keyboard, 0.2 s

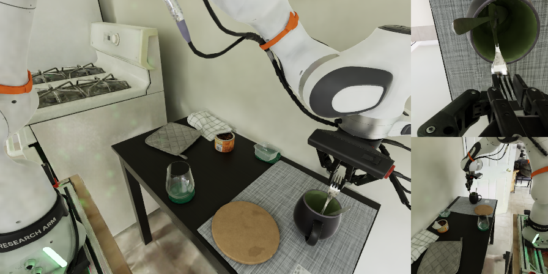R 334 362 369, 12 99 10, -60 -1 80, 23. Camera 518, 0 53 85, 100 -1 0

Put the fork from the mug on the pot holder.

> a2 r13 s1 x23
